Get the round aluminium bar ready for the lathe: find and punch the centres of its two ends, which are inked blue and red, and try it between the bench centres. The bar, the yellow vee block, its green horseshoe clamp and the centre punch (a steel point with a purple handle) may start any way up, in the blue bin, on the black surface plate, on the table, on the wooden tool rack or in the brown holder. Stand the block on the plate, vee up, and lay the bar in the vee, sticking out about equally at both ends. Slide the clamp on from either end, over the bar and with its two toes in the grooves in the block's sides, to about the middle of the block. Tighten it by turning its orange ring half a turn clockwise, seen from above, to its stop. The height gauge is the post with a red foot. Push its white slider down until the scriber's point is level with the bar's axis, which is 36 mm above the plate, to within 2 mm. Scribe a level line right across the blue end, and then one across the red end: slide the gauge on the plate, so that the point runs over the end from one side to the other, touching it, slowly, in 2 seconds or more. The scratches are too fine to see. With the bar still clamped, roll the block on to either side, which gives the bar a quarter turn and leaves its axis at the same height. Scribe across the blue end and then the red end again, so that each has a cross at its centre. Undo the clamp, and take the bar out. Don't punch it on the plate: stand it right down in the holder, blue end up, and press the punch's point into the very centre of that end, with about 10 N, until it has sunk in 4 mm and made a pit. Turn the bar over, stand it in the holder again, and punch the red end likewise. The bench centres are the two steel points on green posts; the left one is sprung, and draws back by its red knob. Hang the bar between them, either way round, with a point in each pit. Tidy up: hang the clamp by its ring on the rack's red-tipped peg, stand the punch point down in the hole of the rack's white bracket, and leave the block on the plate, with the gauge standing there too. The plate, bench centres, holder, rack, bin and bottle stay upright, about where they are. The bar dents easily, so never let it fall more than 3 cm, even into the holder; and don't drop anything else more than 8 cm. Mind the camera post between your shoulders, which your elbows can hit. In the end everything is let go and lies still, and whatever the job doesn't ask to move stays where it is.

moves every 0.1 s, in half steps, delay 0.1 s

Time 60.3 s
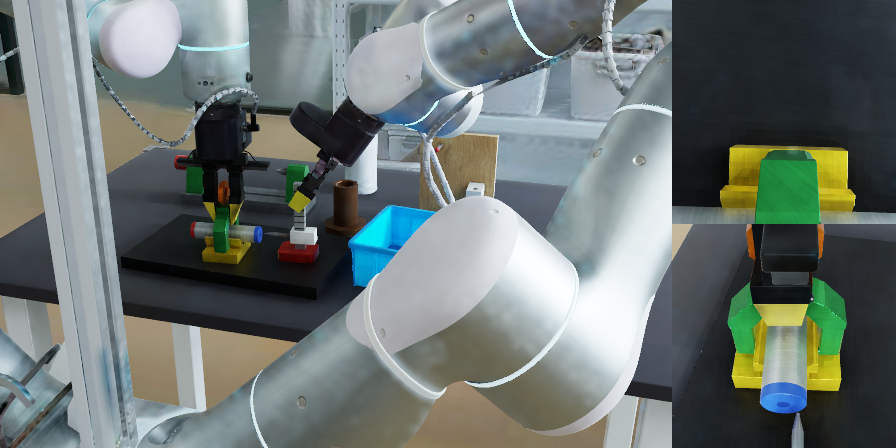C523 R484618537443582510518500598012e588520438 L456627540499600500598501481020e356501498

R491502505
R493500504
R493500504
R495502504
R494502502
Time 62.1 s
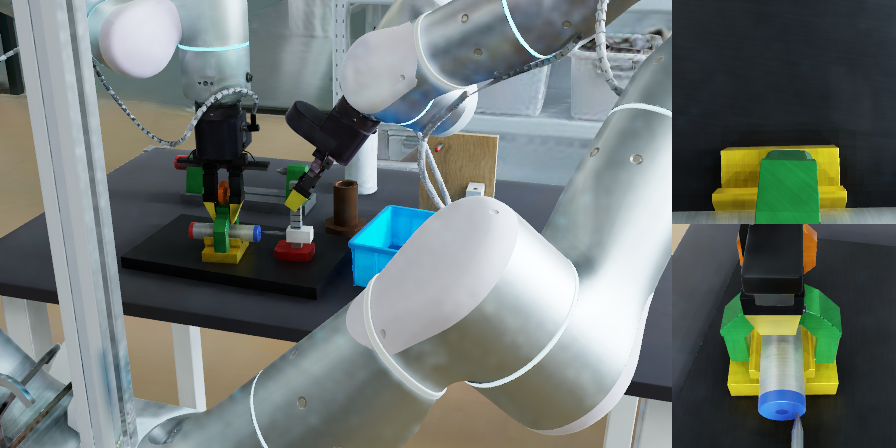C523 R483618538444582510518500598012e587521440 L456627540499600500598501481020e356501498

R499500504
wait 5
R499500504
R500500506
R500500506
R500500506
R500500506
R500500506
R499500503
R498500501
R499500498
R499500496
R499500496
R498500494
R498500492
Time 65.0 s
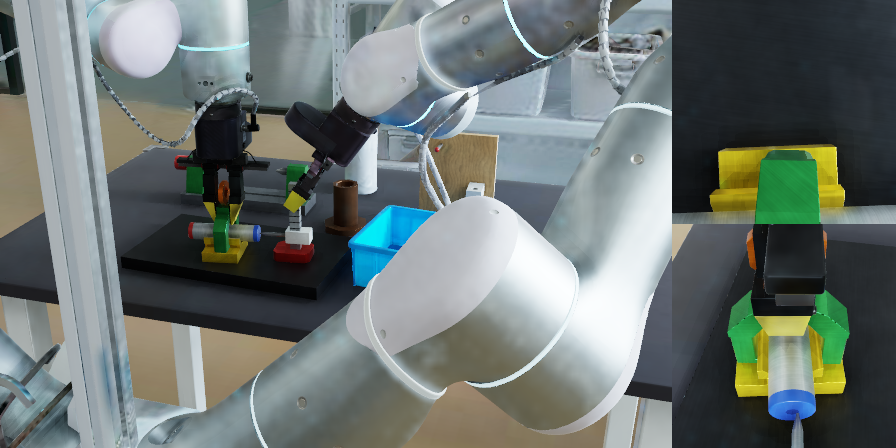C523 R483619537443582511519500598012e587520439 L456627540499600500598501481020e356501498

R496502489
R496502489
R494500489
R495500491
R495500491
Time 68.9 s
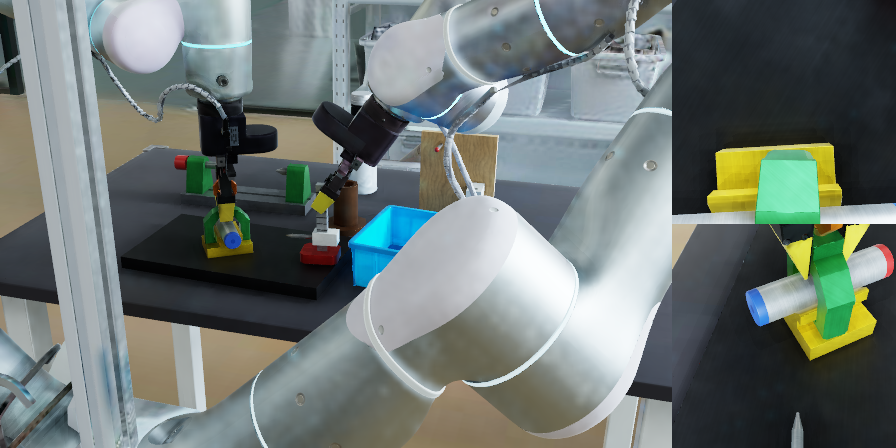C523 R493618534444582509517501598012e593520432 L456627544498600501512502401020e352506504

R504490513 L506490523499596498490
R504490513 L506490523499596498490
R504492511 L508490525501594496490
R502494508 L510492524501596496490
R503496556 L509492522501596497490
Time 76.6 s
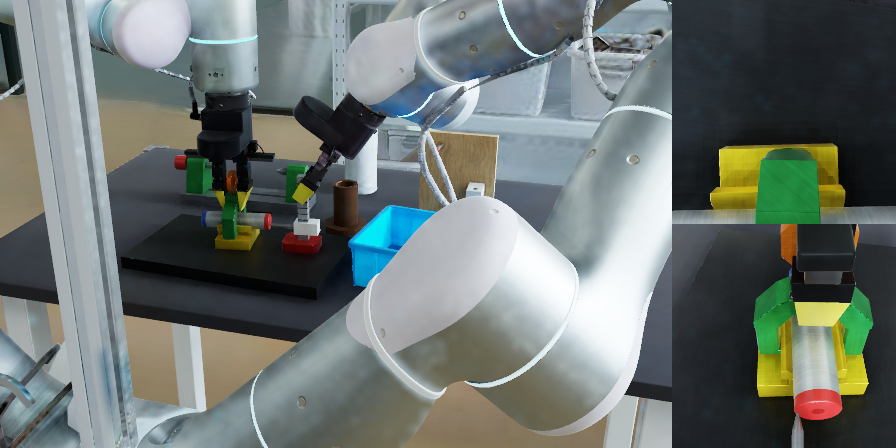C523 R485618545444582511519500598012e586522442 L458627553502600500402502519020e348517513

R499496490
R502490493
R513486494 L497496499508500498490
R524482496 L496490495516500497490
R540486512 L493488483528500495490
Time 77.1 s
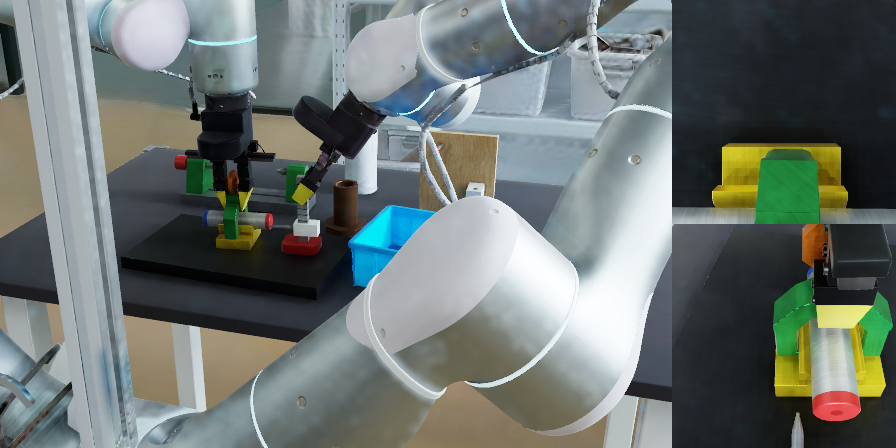C523 R486617543444582510518500598012e587522441 L459627553503600504402502519020e347516512

R552492530 L492484475538502494490
R550492543 L488486464548504493490
R545488548 L486488458554502493490
R529490537 L486492452554504493490
R519492525 L488494451554506493490
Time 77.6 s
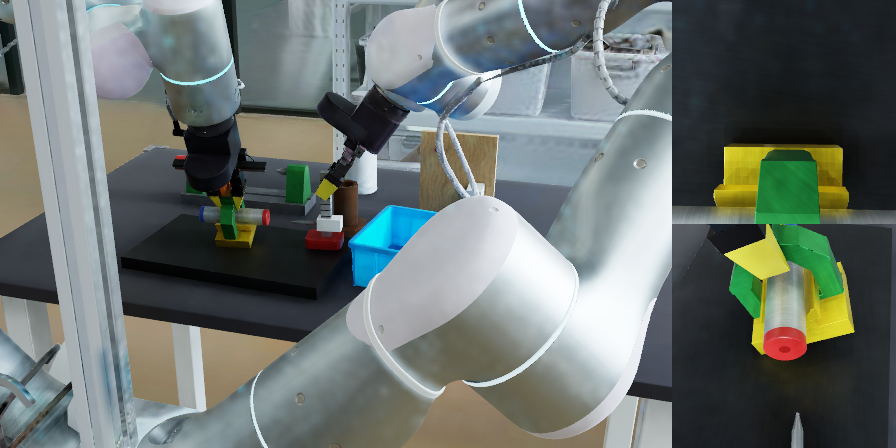C523 R495617547444582509517501598012e590523440 L457624549510590543402502518020e345507503

R509492516 L490500455553506493490
R506490513 L493502454551506494490
R506492511 L497504457545504496490
R506492511 L503508457539506498490
R504494507 L504512461525506498507
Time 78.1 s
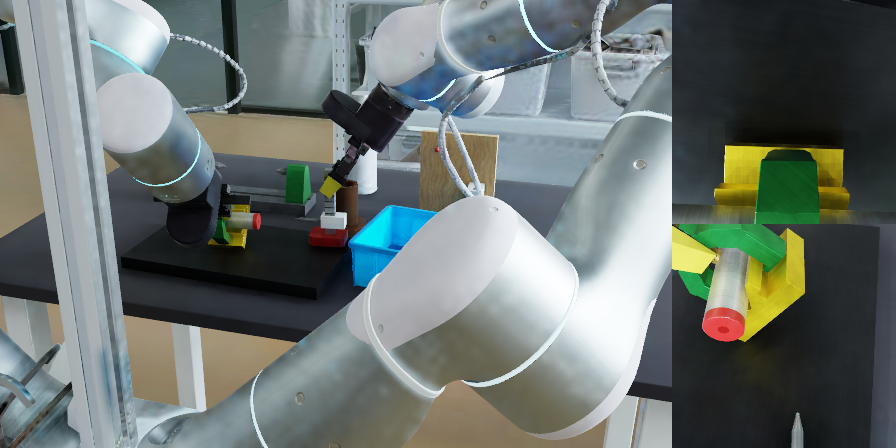C523 R496617549444582510518500598012e590524440 L454625541515561578402502517020e353498494

R503496503 L502516461511506501500
L498518467489504504500
L496524468473502507500
L493518485460496507500
L492516496450496508500
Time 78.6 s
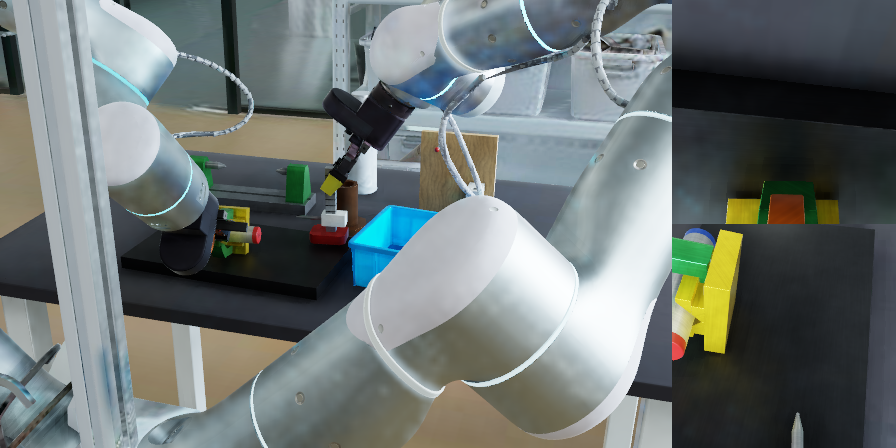C523 R496617550444582510518500598012e590524440 L455630530516566573403499523020e357498495

L492512507441492506509
L488512514438490510500
L489506518436490510514
L491502518434490509500
L494498519444490508494
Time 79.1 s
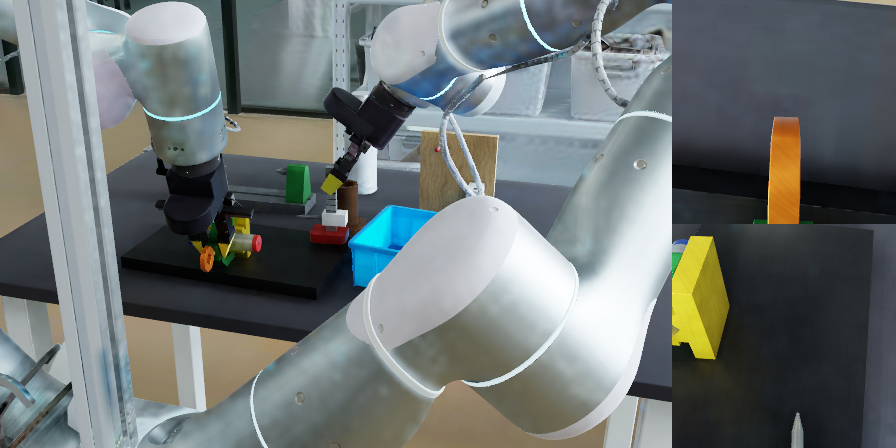C523 R497616550444582510518500598012e590524440 L454634526506597525403500523028e346505502

L500496519456492506488
L504498511478496503472
L504500511496498499477
L501500502500500500481
L501500502500500500481
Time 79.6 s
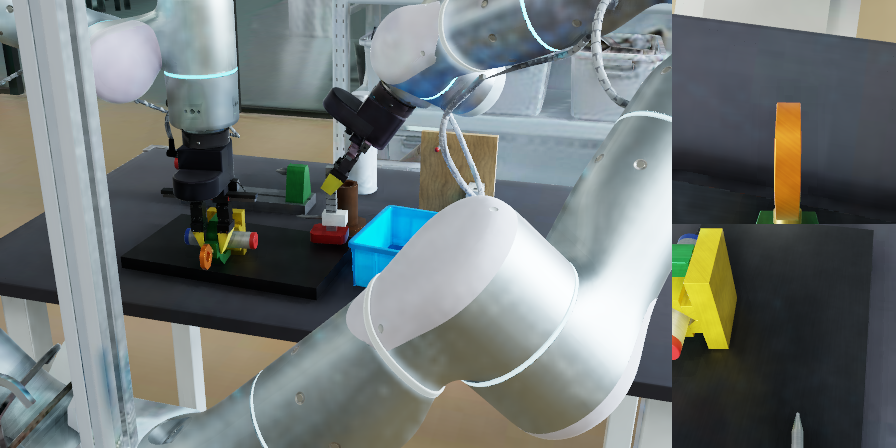C523 R497616550444582510518500598012e590524440 L453634528502600500402502519020e344511507

L499500503500500500481
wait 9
L499494503
L499488503
L503490501500486500490
L509492501502472499490
L518492503502448499490
L524494503500426500490
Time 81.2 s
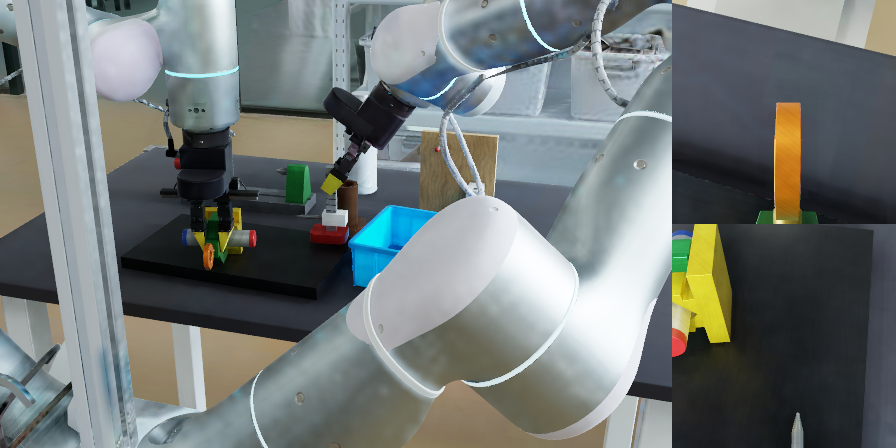C523 R497616550444582510518500598012e590524440 L454633527502600500400502502020e345510507

L528494508502414499490
L530496514502404499490
L527496519502402499490
L524496524503402501490
L520496529501402502490
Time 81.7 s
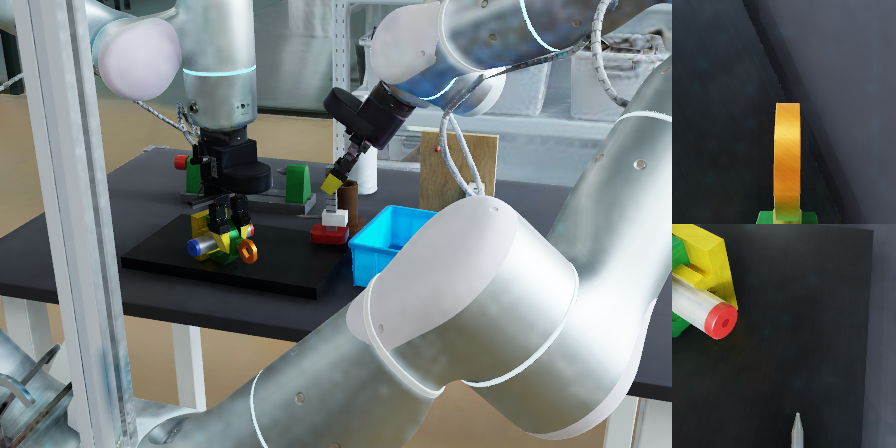C523 R497616550444582510518500598012e590524440 L460633529501600501435501424020e353508505

L519496534502402499490
L510496537502402499490
L504496537501402502490
L497496537503400501490
L495496537503402501490
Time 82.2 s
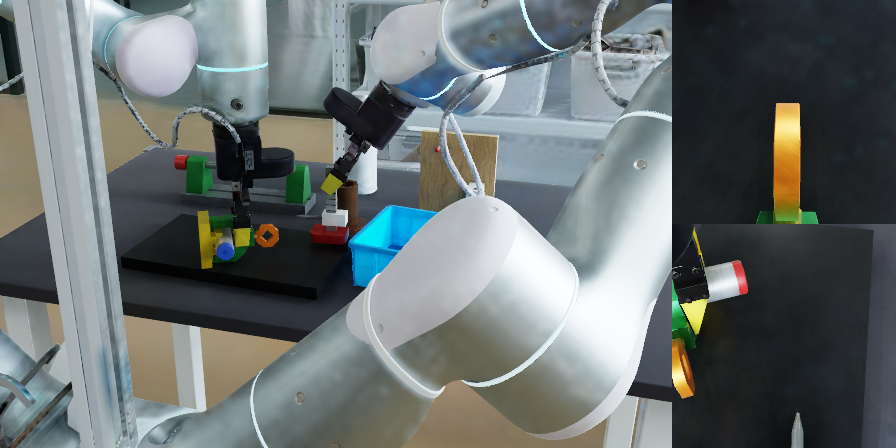C523 R497616550444582510518500598012e590524439 L463633535499600500525501403020e361505503

R478500425 L486496534503402501490
R456500350 L481496533503400501490
R451512369497492499490 L479496526502412499490
R459520431497490497490 L480496523502424499490
R473516488 L482496514501446502490
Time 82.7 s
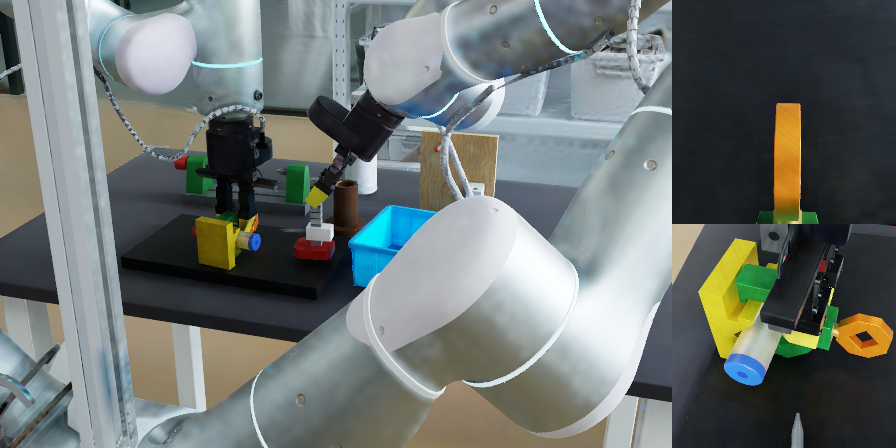C523 R490616533443582511518500598012e592519432 L460633541498600500591501459020e364502499

R473518494 L486498509501464502490
R476520491 L496500506502482499490
R480520490 L499504504
R484516490
R484510490
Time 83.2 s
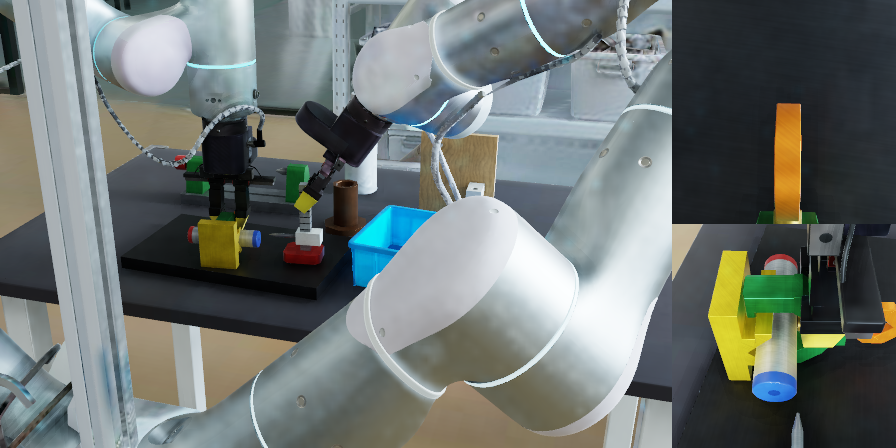C523 R486618534443582511518500598012e590519435 L458634543498600500598502481020e365500497

R489508491
R491508492
R495508491
R495506491
R495506491
R495506491
R496506493
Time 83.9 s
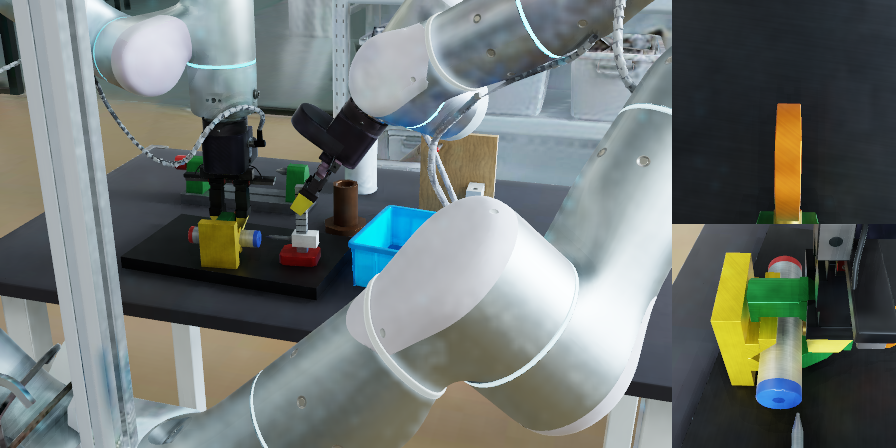C523 R485618533443582510518500598012e589519436 L458634543498600500598502481020e365500497

R498504494
R499502496
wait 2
R498502501
R497502503
R495502504
R496502506
R496502506
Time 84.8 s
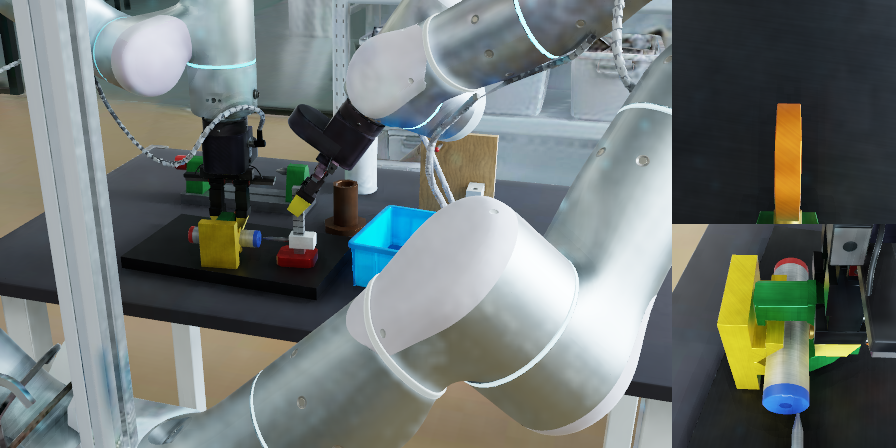C523 R484618533443582510517500599012e589519436 L458634543498600500598502481020e365500497

R496502506
R496502506
R496502508
R497502505
R499502504
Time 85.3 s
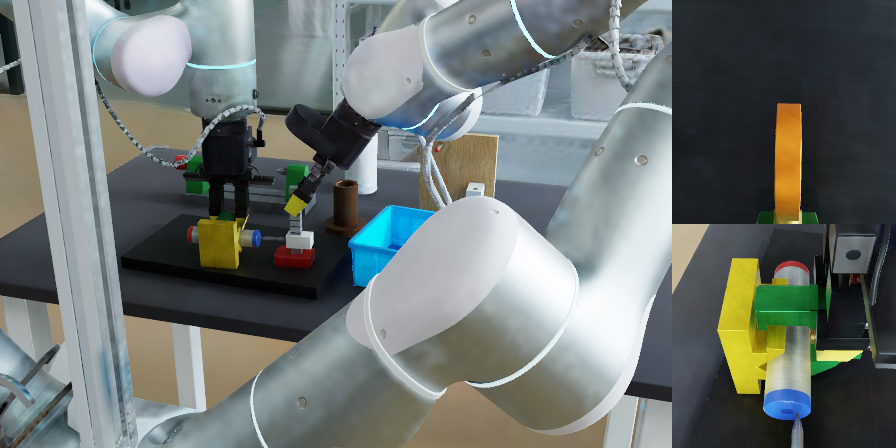C523 R483618533444582510517500599012e588519437 L458634543498600500598502481020e365500497

R499502504
R499502504
R499502504
R499502504
R499502504
R499502504
R501502508
R501502510
R500502513
R502500514
R502500512
R504500511
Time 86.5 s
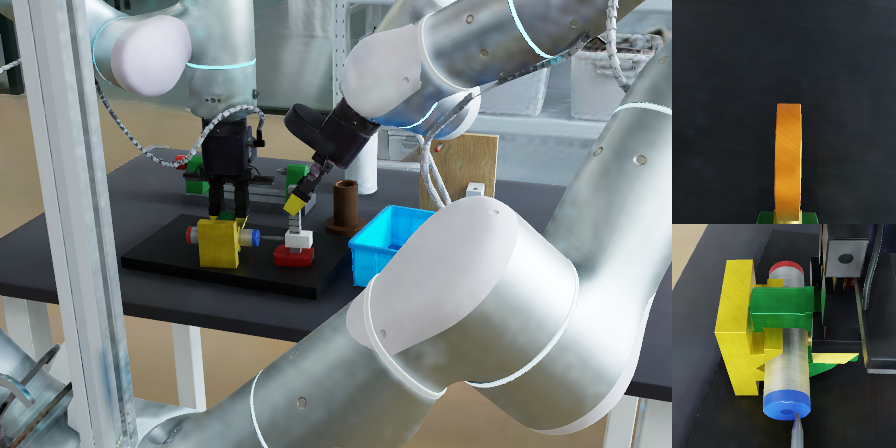C523 R483618534444582510517500599012e588520437 L458634543498600500598502481020e365500497

R504500511
R503500510
R503500510
R503500510
R503500510
R503500510
R503500510
R502500508
R505500509
R506500513
R504500513
R505500515
R506500513
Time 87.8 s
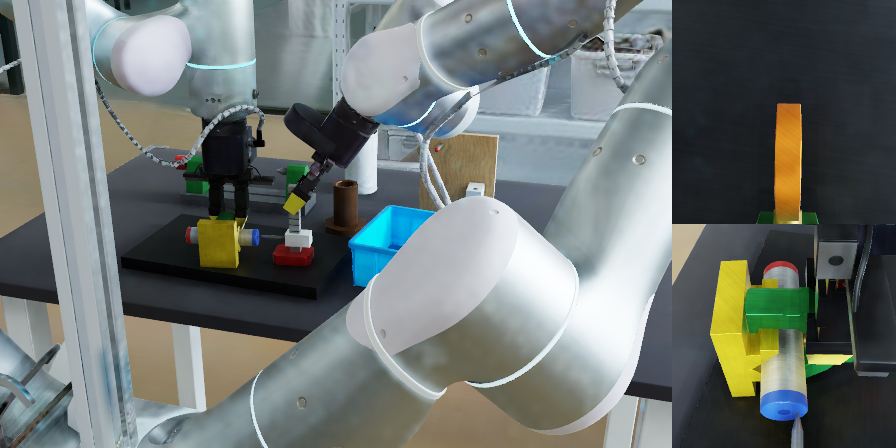C523 R483618534444582510517500599012e588520438 L458634543498600500598502481020e365500497

R506500513
R506500511
R506500511
R505500509
R505500509
R505500509
R505500509
R505500509
R505500509
R506500511
R506500513
R506500513
R506500511
R504500507
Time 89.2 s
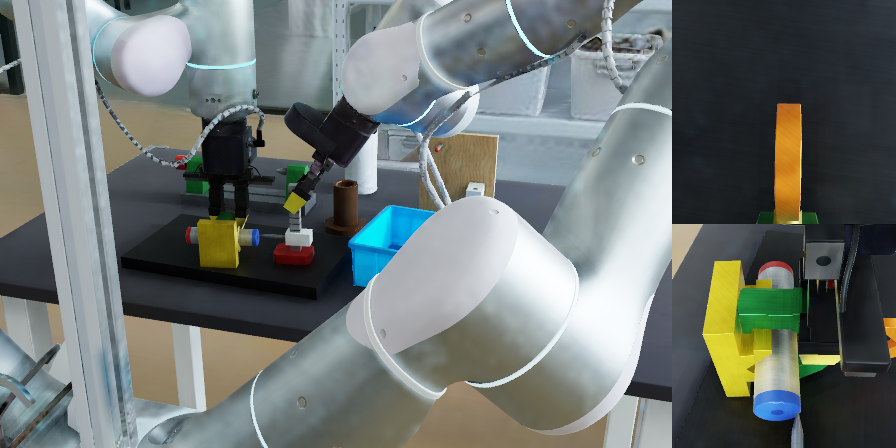C523 R483618535444582510517500599012e588520438 L458634543498600500598502481020e365500497

R504500505
R505500503
R504500501
hold
R504500499
R503500497
R503500495
R501500497
R501500497
R503500497
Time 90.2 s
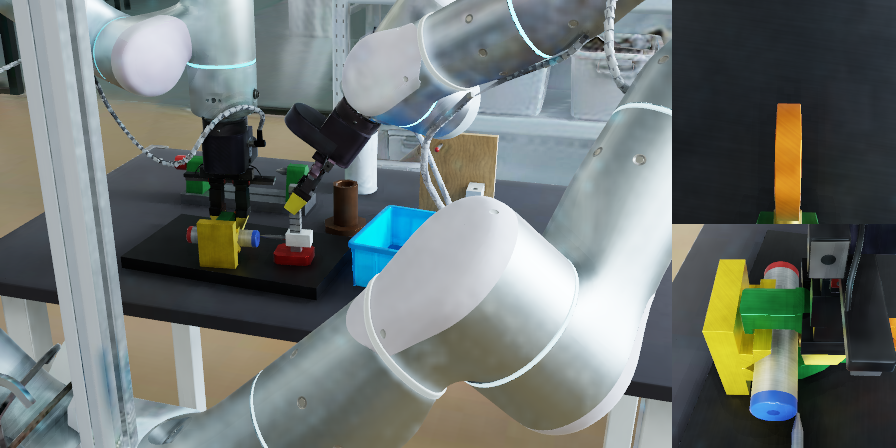C523 R483618535443582510517500599012e588520438 L458634543498600500598502481020e365500497

R503500495
R501500496
R501500496
R501500496
R500500494
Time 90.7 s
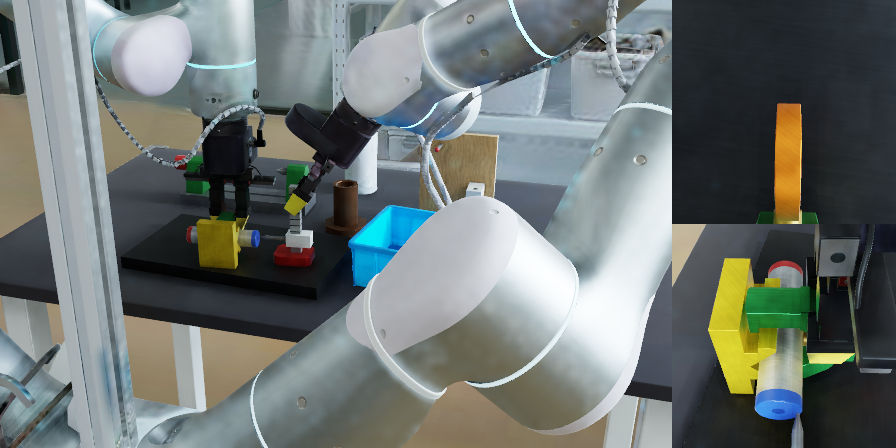C523 R483618534443582510517500598012e588520437 L458634543498600500598502481020e365500497

R500500494
R501500496
R501500496
R501500496
R501500496
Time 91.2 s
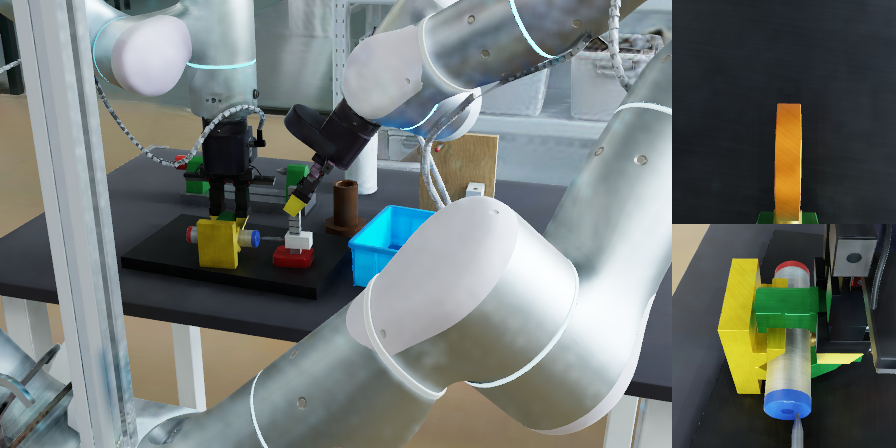C523 R483618533443582510517500598012e588519437 L458634543498600500598502481020e365500497

R501500496
R501500496
R501500496
R501500496
R501500496
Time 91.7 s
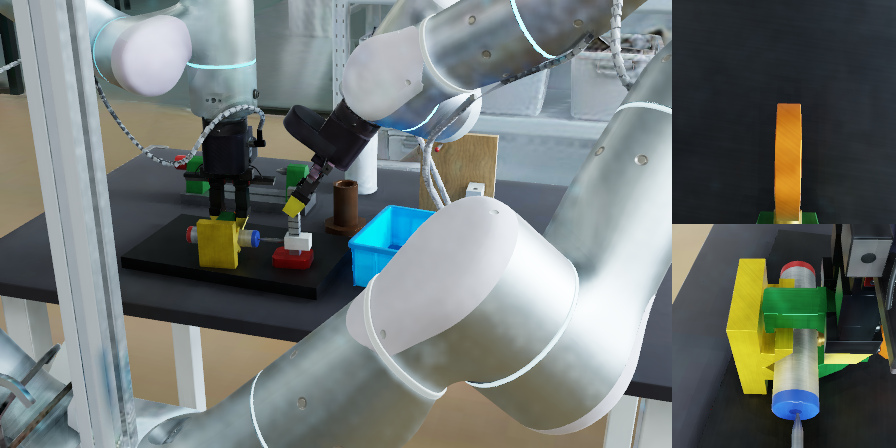C523 R482618531443582510517500598012e588519436 L458634543498600500598502481020e365500497

R503500495
R503500495
R501500496
R501500496
hold
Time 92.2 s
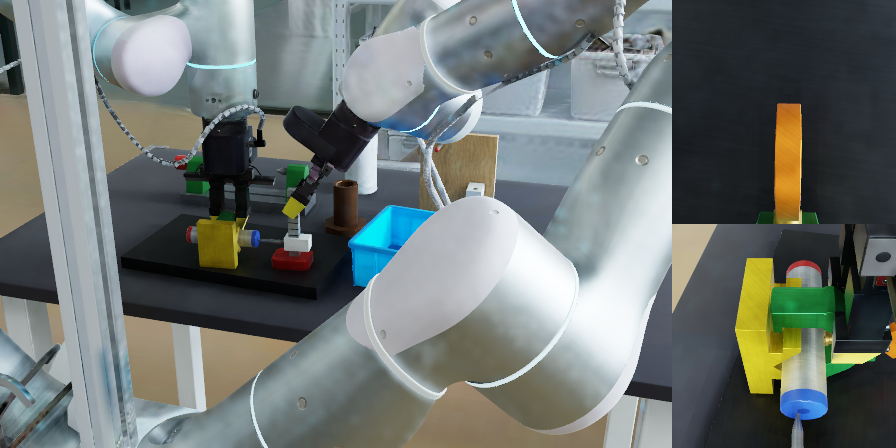C523 R482618530443582510517500599012e589519436 L458634543498600500598502481020e365500497

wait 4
R498500501
R497500499
R497500497
R496500495
R498500494
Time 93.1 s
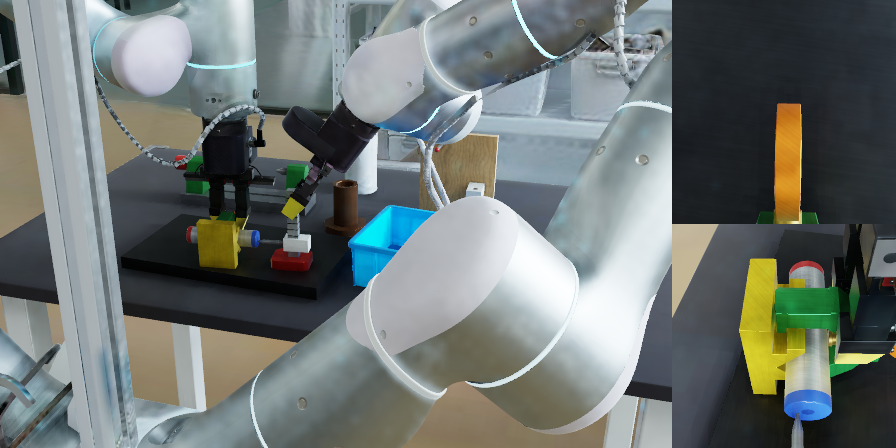C523 R482618530444582510518500598012e588518435 L458634543498600500598502481020e365500497

R498500494
R496500495
R497500497
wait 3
R499500496
R498500494
R498500494
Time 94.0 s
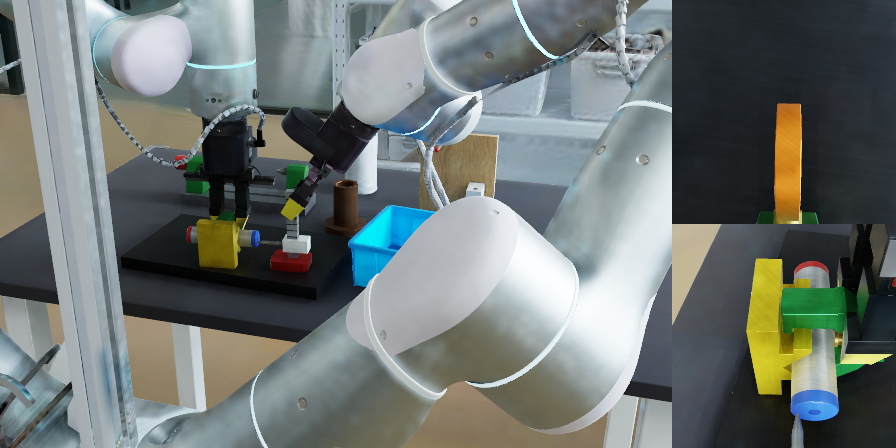C523 R482618529444582510518500598012e588518435 L458634543498600500598502481020e365500497

R499500496
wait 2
R499500503
R499500504
R500500506
R501500510
R501500510
R502500512
R504500513
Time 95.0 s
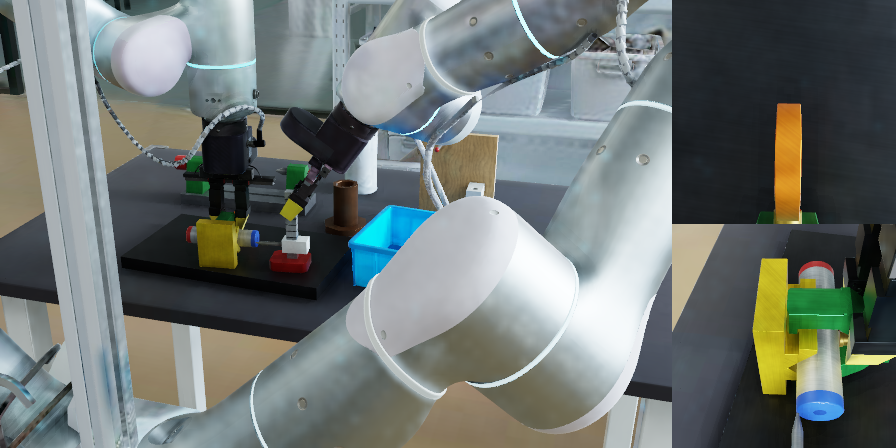C523 R482618529444582510517500599012e588518435 L458634543498600500598502481020e365500497

R504500513
R505500515
R505500515
R506500517
R506500517
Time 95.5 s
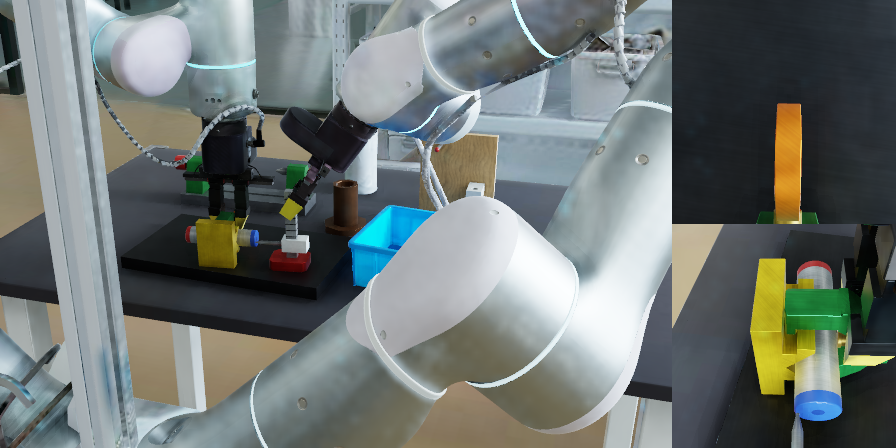C523 R481618529444582509516500599012e588518436 L458634543498600500598502481020e365500497

R506498517
R507500515
R507500517
R507500517
R507500517
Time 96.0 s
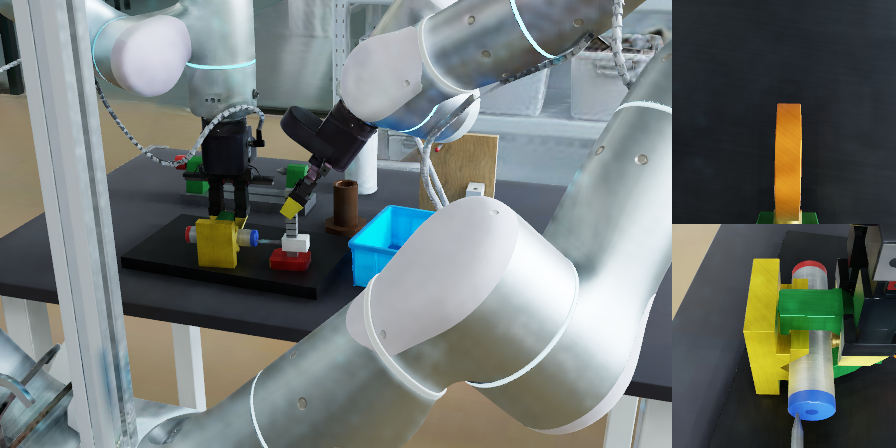C523 R482618530444582509516500599012e588519436 L458634543498600500598502481020e365500497

R507500517
R506500517
R506500517
R507500517
R507500517
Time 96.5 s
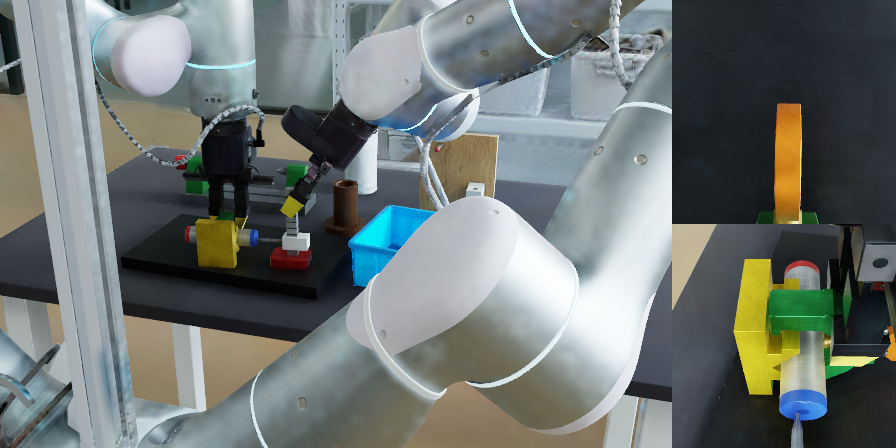C523 R482618531444582509516500599012e588519437 L458634543498600500598502481020e365500497

R507500517
R507498517
R507500517
R507500517
R507500517
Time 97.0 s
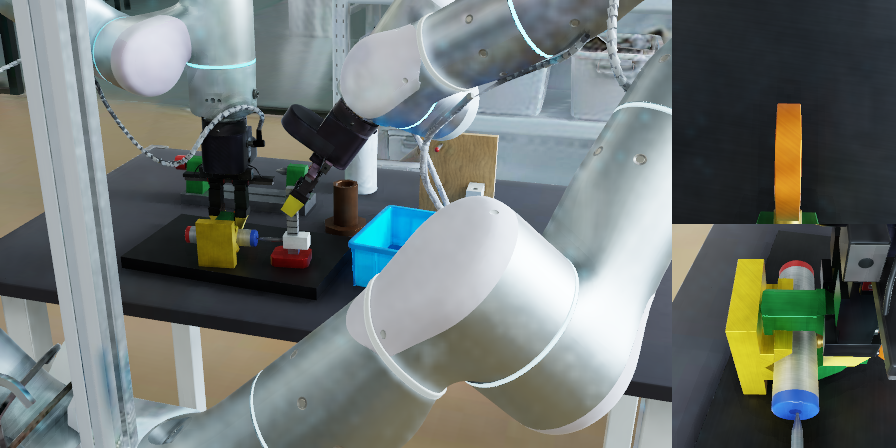C523 R482618533444582509516500599012e588519437 L458634543498600500598502481020e365500497

R507500517
R507500517
R507500517
R507500515
R506500513
